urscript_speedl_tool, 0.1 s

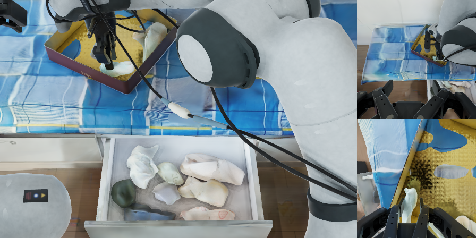R -178 792 737, 7 99 -11, 11 10 99, 38. L -332 508 552, 1 88 48, 100 0 -2, 89. Camera 851, 0 82 57, 100 0 0

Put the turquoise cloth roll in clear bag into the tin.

speedl(in_tool([-0.033, -0.066, -0.147, 0.00, 0.00, 0.00]), a=5) # right
rq_move(142) # right
speedl(in_tool([0.000, 0.000, 0.000, 0.00, 0.00, 0.00]), a=5) # left
rq_move(1) # left
